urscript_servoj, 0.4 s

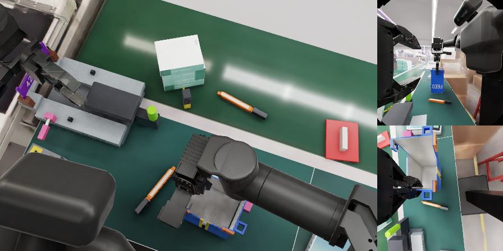R joints -107 -66 117 -145 10 -4 77, 243 -153 186, -2 0 -100, 11 99 0, 4. L joints 96 119 86 -83 -66 -76 59, 336 150 302, -26 -96 -8, 0 8 -100, 88. Camera 51 -217 1200, 32 11 -94, 34 -94 0
servoj([-1.8591, -1.1517, 2.0349, -2.5291, 0.1683, -0.0717, 1.3423]) # right
rq_move(246) # right
servoj([1.6737, 2.0734, 1.5060, -1.4401, -1.1498, -1.3218, 1.0242]) # left
rq_move(46) # left

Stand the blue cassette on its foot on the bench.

servoj([-1.9158, -1.1738, 1.9863, -2.5444, 0.0823, -0.0899, 1.3853]) # right
rq_move(255) # right
servoj([1.6753, 2.0751, 1.5047, -1.4427, -1.1407, -1.3169, 1.0153]) # left
rq_move(187) # left
